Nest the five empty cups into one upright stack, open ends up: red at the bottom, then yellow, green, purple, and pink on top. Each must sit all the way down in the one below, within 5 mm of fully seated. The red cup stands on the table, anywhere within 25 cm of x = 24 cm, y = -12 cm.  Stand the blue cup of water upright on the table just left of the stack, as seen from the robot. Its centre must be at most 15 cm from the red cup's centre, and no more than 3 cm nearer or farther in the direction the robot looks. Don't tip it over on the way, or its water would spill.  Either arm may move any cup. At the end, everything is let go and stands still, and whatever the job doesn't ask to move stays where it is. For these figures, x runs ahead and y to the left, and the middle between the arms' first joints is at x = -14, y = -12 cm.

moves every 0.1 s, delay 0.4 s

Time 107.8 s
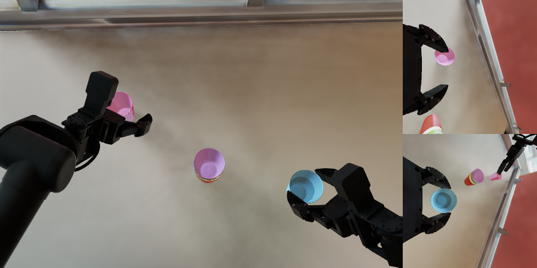C574 R555703282463577552581500559075e638597224 L456714333528577557590500456099e412639223

R483486507 L492502508
R485488506 L495502505500498500500
R488490504 L497501504
R490491504 L498501503
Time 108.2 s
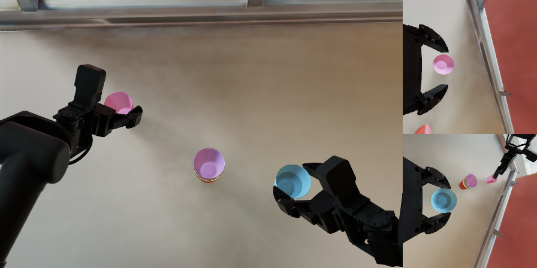C574 R546696284463577552581500559075e637599227 L449716338524577559593500463099e413639226

R491492504 L497501503500499500500
R491492504 L499501502
R491492503
R492492503
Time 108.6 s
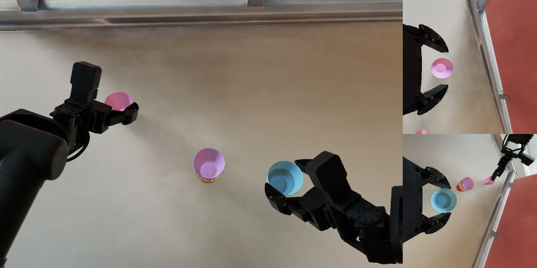C574 R542693285463577552581500559075e636600230 L447716340523577560594500465099e413639226

R493494503
R496496503
R497497502
R498497502
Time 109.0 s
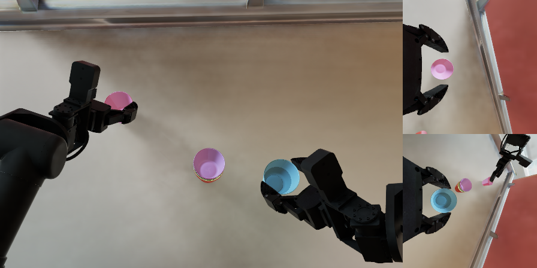C574 R540691285463577552581500559075e636601231 L446716340523577560594500465099e414639227

R498497502
R498497502
R498498501
hold
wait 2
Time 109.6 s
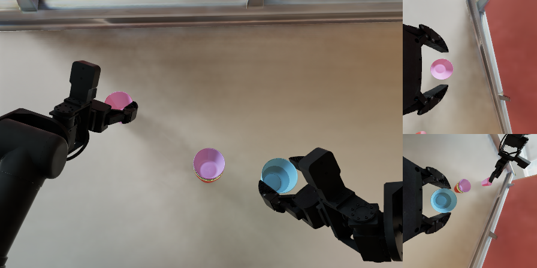C574 R539690286462577552581500559075e635601231 L446716341522577560594500465099e414639227

hold
R496500501500499500490
R491500502500497500490
R481500505500494500490
R473500506500492500490
R467499508500491501490
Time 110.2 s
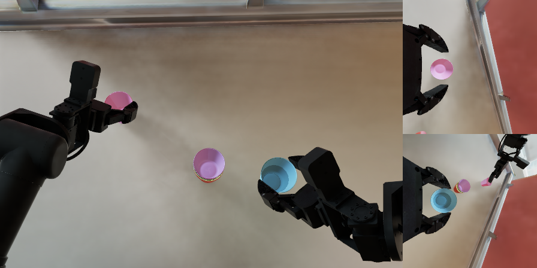C574 R538690286462577552580500559075e635602232 L446716341522577560594500465099e414639227

R466500508500491501490
R466499509501491500490
R466499508500490500490
R465499508500490500490
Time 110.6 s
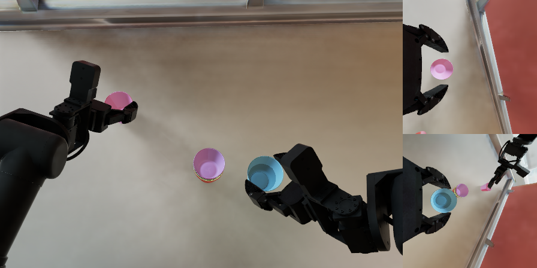C574 R529690287458577548575500566075e631605238 L446716341522577560594500465099e414639227

R466500509501490500490
R466500508500490500490
R467500509500490500490
R466499509501490500490
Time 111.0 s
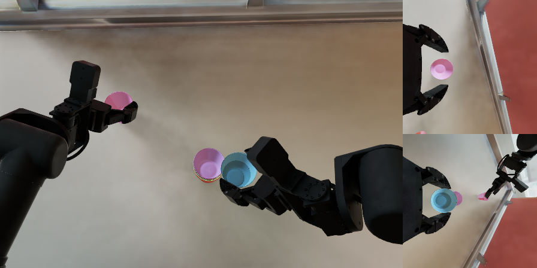C574 R515690289451577541565500576075e623610247 L446716341522577560594500465099e414639227

R466499509501491500490
R466500507500491500490
R467501507500490500490
R468505508500490500490 L501508500
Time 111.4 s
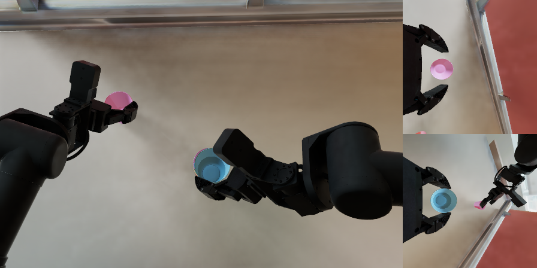C574 R501690291445577534553500585075e614613257 L446716341522577560594500465099e414639227

R469510508501491500490 L502516501
R474519506501491499490 L503521499
R477525504500490499490 L503521500
R484531503499490499490 L502514500500500500460
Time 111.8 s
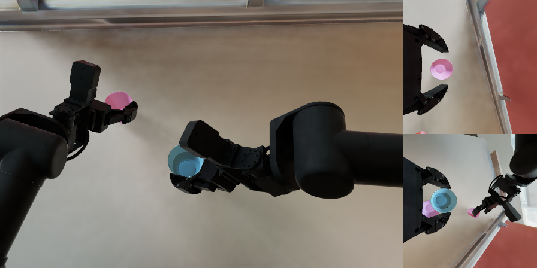C574 R487690293441576526540501592075e602615265 L446717341522577560594500465099e414639227

R488533503500491500490 L501507499500500500460
R493536502500491499490 L500502500500500500460
R495538499499491499490 L500501499499500499460
R498538499499491499490 L501495498499500499460
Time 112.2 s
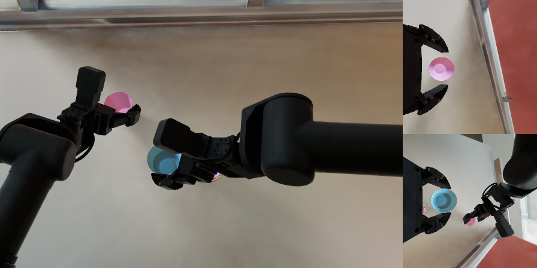C574 R475697295438576517526500596075e591616270 L447724341522577560594500465096e417640228

R501539498499490499490 L501488497499500500460
R503535498500493499490 L502482497500500500460
R503532499500496499490 L503480495
R502523497 L505481493
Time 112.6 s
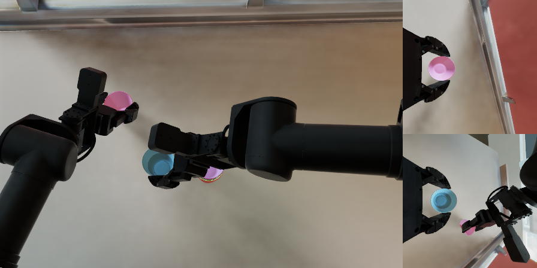C574 R471710296436576508513500599075e584619270 L447725341522577560594500466075e417641228

R502515498 L506481493
R501508498500500500524 L508481492
R501505498500500500524 L508481492
R501502498500500500521 L508482492
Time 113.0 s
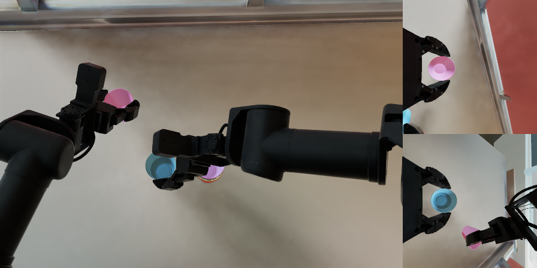C574 R471722296436576503504500600075e578623269 L449717340522577560594499466075e415640227

R502502498499500499510 L507483492
R503491498 L507482491
R504481499 L508481491
R513466502e527486503 L512472488
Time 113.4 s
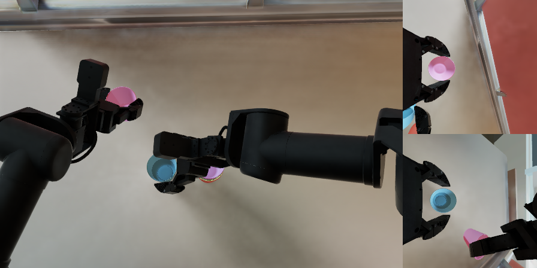C574 R471724296435576503504500600092e577624268 L453710338522577560594499466075e414640225

R522458501e536481503 L517464486
R520463502 L517467489e510507496
R515472501 L512475491e510506498
R509487500 L505488494
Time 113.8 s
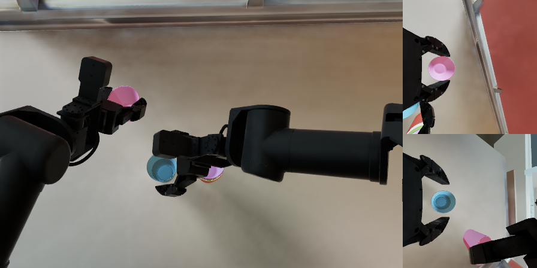C574 R473719295436577502503501600098e580622269 L456702335522577560594500466075e414640223

R504496501 L502496498
L500501498
L500501498
R502501501 L500501498
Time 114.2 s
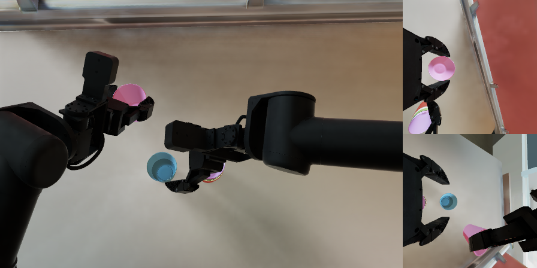C574 R479706295436577502503500600098e590616271 L462690331522577560594500466075e417642223

R502501501 L500501498
R502501501
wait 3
R507500497500502500500 L506500496500502500490
R513500495500504500500 L511500491500504500490
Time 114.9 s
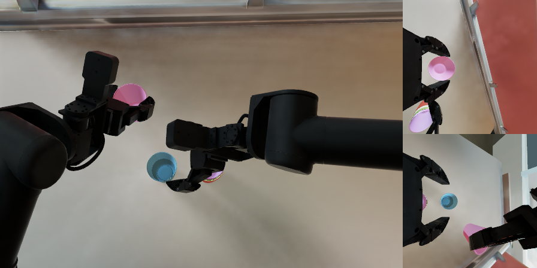C574 R480706295436577502504500600098e592615270 L462690330523577560594499466075e417642223

R521500490500506500500 L520501484500507500490
R526500486500508501500 L525501480500509501490
R530501484500509501500 L528501479500510500490
R530501483499509500500 L527501479500510500490
R529499483499509500500 L527501479500509501490
